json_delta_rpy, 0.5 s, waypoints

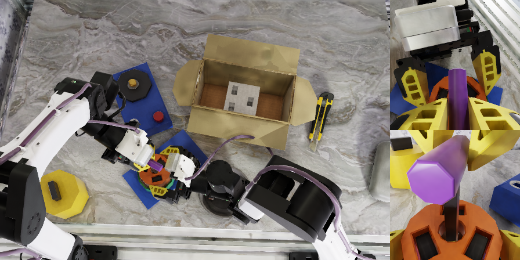R 211 112 57, 25 95 -20, 97 -25 0, 78. L 218 132 126, -33 -65 -69, -89 46 0, 15. Camera -3 -5 935, 35 3 -94, 4 -100 -2

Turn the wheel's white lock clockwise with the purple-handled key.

{"right": {"position": {"x": -5.2, "y": 1.6, "z": 0.1}, "rotation": {"roll": 0.1, "pitch": 0.6, "yaw": 0.9}, "grip": 0.40}, "left": {"position": {"x": -5.0, "y": 3.1, "z": -1.1}, "rotation": {"roll": -0.1, "pitch": -0.2, "yaw": 13.7}, "grip": 0.00}}
